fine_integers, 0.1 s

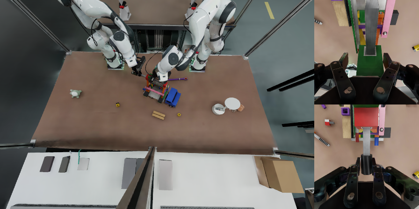R 329 -147 279, 6 19 -98, 91 -41 -2, 24. L 372 -37 283, -20 -42 -89, 91 -42 0, 66. Camera 877 25 1053, -31 0 -95, -2 100 0
32929,-14663,27883,-25211,-16341,-2346,2418,37185,-3653,28307,23823,15185,-5893,6581

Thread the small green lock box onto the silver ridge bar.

32703,-14873,28488,-25234,-16357,-2593,0,39065,-903,28826,23700,15227,-5869,6611
